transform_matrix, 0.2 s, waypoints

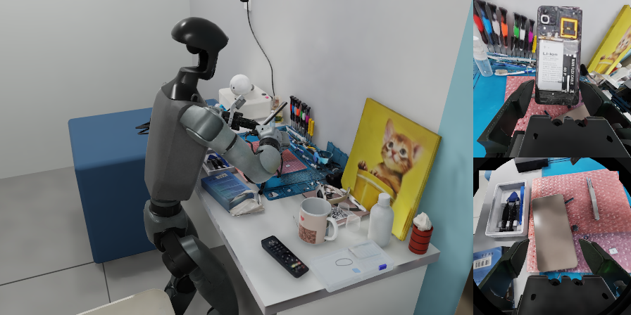R 244 75 45, -9 70 -71, 99 -1 -13, 80. L 296 197 106, 89 -40 -23, -31 -89 35, 71. Camera -248 -1051 739, 30 82 -49, 94 -35 0
right matrix: 0.102 0.991 -0.086 0.244 0.716 -0.013 0.698 0.075 0.691 -0.133 -0.711 0.045; gripper: 0.080
left matrix: 0.337 -0.307 0.890 0.296 0.239 -0.886 -0.397 0.197 0.910 0.347 -0.225 0.106; gripper: 0.071

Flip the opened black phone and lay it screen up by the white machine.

right matrix: 0.272 0.962 -0.031 0.255 0.608 -0.147 0.780 0.080 0.746 -0.231 -0.625 0.058; gripper: 0.082
left matrix: 0.338 -0.308 0.890 0.296 0.240 -0.886 -0.397 0.197 0.910 0.348 -0.225 0.106; gripper: 0.053
